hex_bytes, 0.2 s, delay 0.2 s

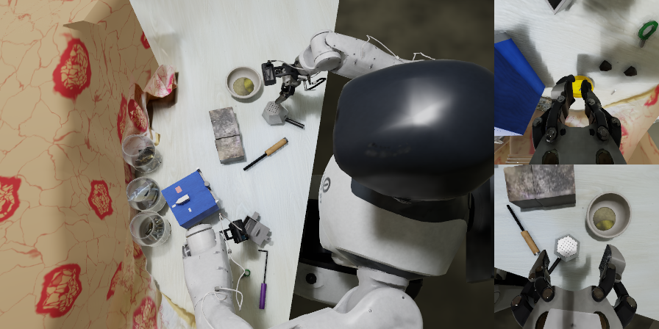R 94 1063 578, -57 82 -8, -15 -1 99, 100. L -113 1142 36, 0 100 1, 37 1 -93, 12. Camera 1206, 0 96 27, 100 0 0

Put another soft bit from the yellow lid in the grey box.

8008008008008008002A47868308097EE8048C0E92
